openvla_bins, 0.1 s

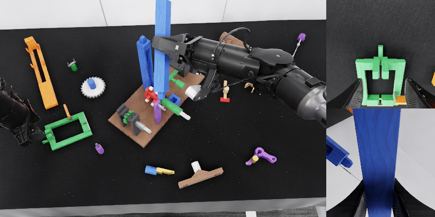R 0 -129 547, -87 -32 38, -42 10 -90, 24. L -319 48 684, 17 39 90, -45 -79 42, 46. Camera 704, -2 -47 -88

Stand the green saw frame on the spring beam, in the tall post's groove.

128 128 128 128 128 128 0 128 128 128 128 128 128 118
